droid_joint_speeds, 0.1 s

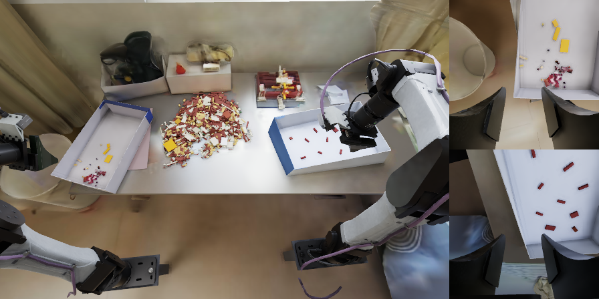R joints -18 101 92 -85 -10 -102, 294 -410 157, -2 19 -98, 99 -10 -4, 56. L joints 45 108 88 -50 36 54, 343 546 127, 61 -22 -76, -28 -96 5, 55. Camera -1 2 719, 48 -4 -88, -9 -100 -1

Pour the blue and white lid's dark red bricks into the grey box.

[0.02, 0.05, -0.01, -0.01, 0.08, -0.12, 0.37, 0.02, 0.08, 0.00, 0.03, 0.02, 0.03, 0.37]
